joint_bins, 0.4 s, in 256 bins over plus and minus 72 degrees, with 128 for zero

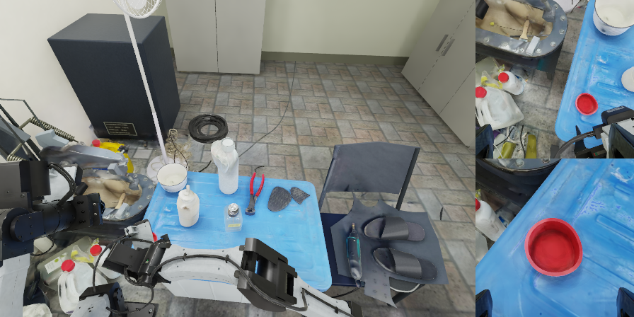R joints 82 142 120 -38 34 41, 175 257 59, 61 34 -72, 51 -86 2, 82. L joints 14 46 78 -83 0 0, 157 347 300, 62 15 -77, 24 -97 0, 76. Camera -126 -17 791, 69 2 -72, 5 -100 2

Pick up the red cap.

124 141 142 130 126 124 213 129 128 128 128 129 128 198
